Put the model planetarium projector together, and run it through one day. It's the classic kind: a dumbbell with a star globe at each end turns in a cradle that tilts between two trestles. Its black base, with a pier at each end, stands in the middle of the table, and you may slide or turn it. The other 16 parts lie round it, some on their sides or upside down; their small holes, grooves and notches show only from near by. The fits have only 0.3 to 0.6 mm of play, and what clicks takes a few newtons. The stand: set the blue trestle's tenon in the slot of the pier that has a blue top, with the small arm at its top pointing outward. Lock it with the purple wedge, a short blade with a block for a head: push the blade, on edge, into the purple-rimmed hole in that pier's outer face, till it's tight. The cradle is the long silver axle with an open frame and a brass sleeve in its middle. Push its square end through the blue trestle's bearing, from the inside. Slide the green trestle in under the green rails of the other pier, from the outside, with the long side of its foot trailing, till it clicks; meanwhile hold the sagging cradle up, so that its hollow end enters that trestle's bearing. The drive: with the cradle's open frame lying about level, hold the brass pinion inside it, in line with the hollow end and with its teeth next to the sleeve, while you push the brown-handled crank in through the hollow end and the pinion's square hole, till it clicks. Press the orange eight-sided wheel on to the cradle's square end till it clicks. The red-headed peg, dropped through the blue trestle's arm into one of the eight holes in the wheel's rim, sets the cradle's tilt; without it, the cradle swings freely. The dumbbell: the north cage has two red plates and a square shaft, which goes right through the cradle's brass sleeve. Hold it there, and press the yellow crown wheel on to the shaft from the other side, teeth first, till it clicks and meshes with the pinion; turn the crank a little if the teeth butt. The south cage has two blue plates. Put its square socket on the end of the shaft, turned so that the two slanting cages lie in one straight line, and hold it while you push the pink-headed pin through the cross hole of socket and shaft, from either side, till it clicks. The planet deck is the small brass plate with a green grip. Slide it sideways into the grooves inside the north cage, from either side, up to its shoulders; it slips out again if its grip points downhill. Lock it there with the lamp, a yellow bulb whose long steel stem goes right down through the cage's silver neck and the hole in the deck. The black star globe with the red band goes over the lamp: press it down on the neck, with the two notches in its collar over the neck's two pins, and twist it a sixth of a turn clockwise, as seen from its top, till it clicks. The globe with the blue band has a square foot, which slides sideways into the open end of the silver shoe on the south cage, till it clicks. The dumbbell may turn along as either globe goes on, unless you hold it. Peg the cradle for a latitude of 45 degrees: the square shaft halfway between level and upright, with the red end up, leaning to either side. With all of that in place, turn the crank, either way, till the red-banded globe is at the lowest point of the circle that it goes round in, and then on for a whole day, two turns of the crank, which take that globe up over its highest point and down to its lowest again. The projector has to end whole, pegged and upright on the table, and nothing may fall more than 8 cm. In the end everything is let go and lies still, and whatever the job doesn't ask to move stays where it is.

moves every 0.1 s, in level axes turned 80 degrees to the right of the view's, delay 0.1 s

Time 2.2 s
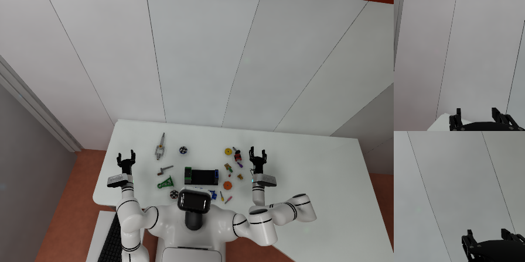C535 R499643618404504529528531591062e584603631 L470655444401515498495484599062e602632448

R489516506499499481500 L494521514495501482500
R485516508499499481500 L488521517495502482500
R481512510499499482500 L482519521495503482500
R479508508499499482500 L478515523495503483500
R486502505500499490500 L485507516498502491500e460507478
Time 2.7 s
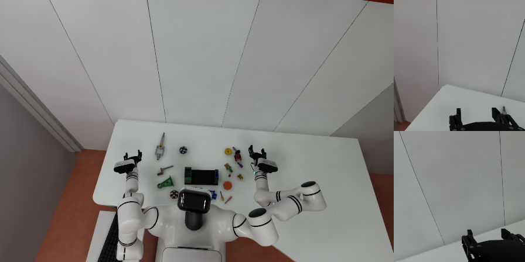C535 R492653622412538527537522590062e578584633 L464667452412548497494496600062e588636442

R487494501499498490500 L485498520498503491500e449502474
R486496501499498483500 L482498522494504484500
R486488501500499491500 L485492522498503491500
R493483495499499491500 L493485523498503491500
R500484490498498484500 L498482525496503484500e422484503
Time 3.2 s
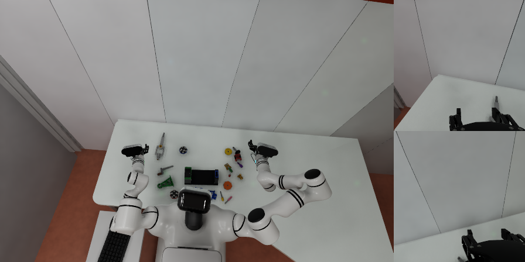C535 R490654622422557524540516590062e571561625 L459667460424565497496501600062e559636438

R496464482499496485500e461398396 L501470533497506486500e420477507
R499456480500496485500e485410399 L510471524497505487500
R503457484502498486500e504429416 L513478518498503489500
R509461481502497487500e518447435 L517480516498503490500
R514474473499495489500e522466457 L525482514498503489500
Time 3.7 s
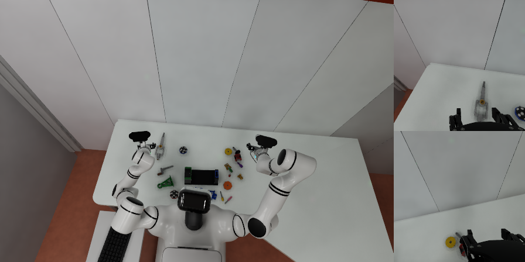C535 R494643615438576520540508591062e564533597 L464655472442581498504505600062e530625442

R519487475498496488500 L526482514498504489500
R522493478500496488500 L529486512498504488500e463446473
R524495479498497488500 L531488506496505488500
R525498480498497488500 L529489504497505489500
R524499482498497488500 L530492507498505488500
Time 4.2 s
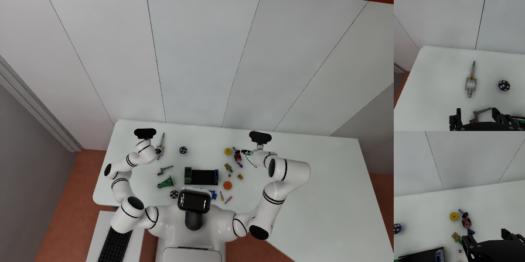C535 R506640604456589514535503594062e572523585 L480648479461592500511505599062e515607440

R527502482497497486500 L533496508498505486500
R521502485497498489500 L526497507499504489500
R520504485497497487500e500502512 L525499508499504488500
R525507483496496483500e494506517 L531501510499505484500e493483504
R517505495498498490500 L520501507499503490500e495483499
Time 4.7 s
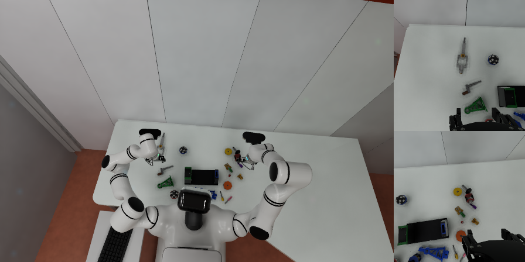C535 R519642594479598506529500596062e573523585 L496648483486599500521503598062e510597442

R515506494498499489500 L517501509500503491500
R518507488496497484500 L524503514500504486500
R521512485497498487500e487510512 L527506522500503490500
R523515485498500493500e494506510 L525508525e494490513
R521513487499499496500 L523508525e494485511
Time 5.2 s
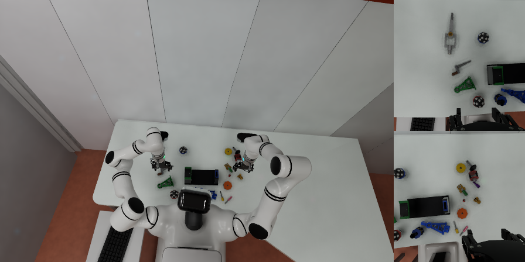C535 R528647588498600501526499597062e568526589 L508650492501600500524500597062e508594447

R512508490499499497500 L513504516
R508510489 L510506513
R509514490 L510508513e497492507
R510513490e495503502 L509508514e497488506
R507510493e496503504 L506505510
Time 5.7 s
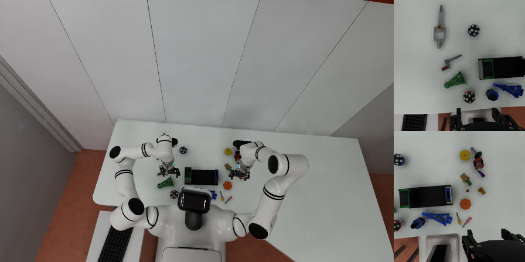C535 R533652582500600500525500597062e566527588 L514654499500600500525500597062e506590451

R505508496 L505504508
R504507496 L505504507
R504506496 L504504506e499493503
R504506496 L503504505e499492502
R504505496 L502502505
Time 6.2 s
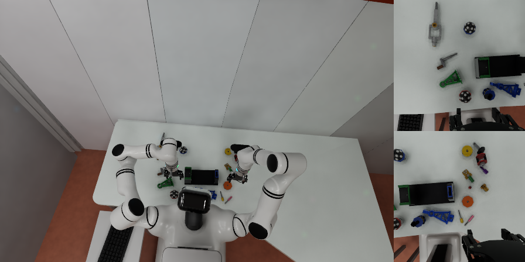C535 R535656580500600500525500597062e564528587 L516656502500600500525500597062e506588454

R504505497 L503503505
R502504497 L503503505
R501502499 L502501502
hold
hold
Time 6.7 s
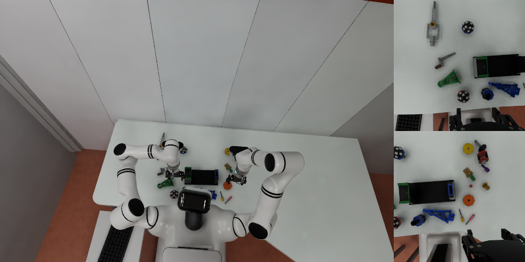C535 R536657579501600500525500597062e563529588 L517657504500600500525500597062e506588455

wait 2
Re501503512
Re501508527
R501500502e502511534
R500500503e502515535
R499500503e502518537
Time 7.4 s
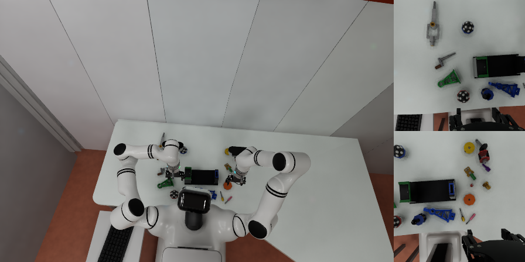C535 R537657578501600500524500597062e563532596 L517657504500600500525500597062e506588455

R499500505e502522539
R496499507501503502500e502526540
R493498508502503503500e503530540
R491497506502503503500e502535541
R491497505501502503500e501543544
